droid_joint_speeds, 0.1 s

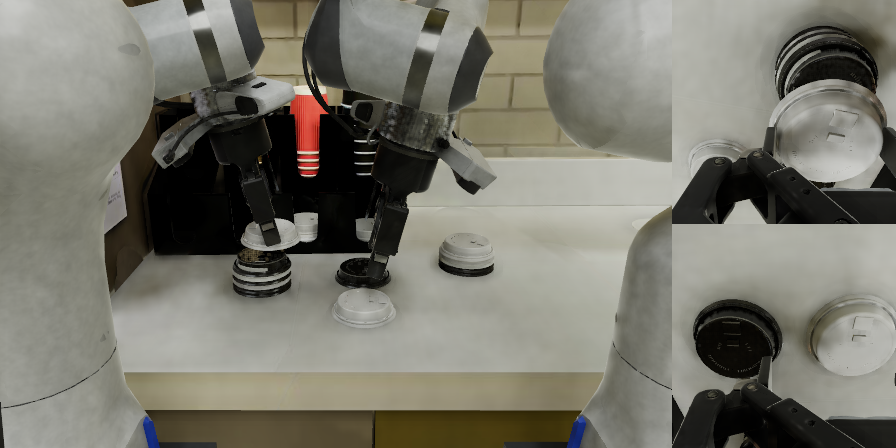R joints 6 0 26 -159 46 164 -100, 344 -27 59, 3 25 -97, -100 8 -1, 87. L joints -33 -4 19 -158 -31 158 92, 400 117 84, 7 -23 -97, 98 21 2, 75. Camera -322 14 352, 94 1 -34, 1 -100 -1

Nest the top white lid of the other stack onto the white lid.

[-0.23, 0.06, -0.21, 0.17, -0.31, -0.17, -0.11, 0.00, -0.12, -0.04, -0.16, -0.05, -0.14, 0.03, 0.07, 0.59]
